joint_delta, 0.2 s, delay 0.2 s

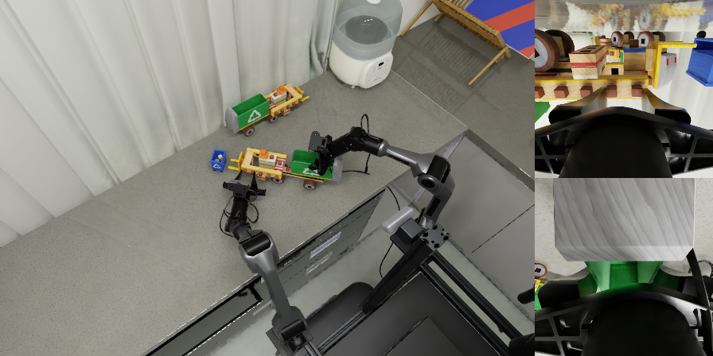R joints 22 98 -86 7 51 -19, 402 -108 158, 41 35 -84, -65 76 -1, 58. L joints -7 130 -73 46 -59 -26, 536 101 75, 67 -75 0, 75 67 -1, 44. Camera -135 486 1302, 43 -30 -85, -58 -81 0

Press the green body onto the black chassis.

R498495511533443477459 L500500500500500500456
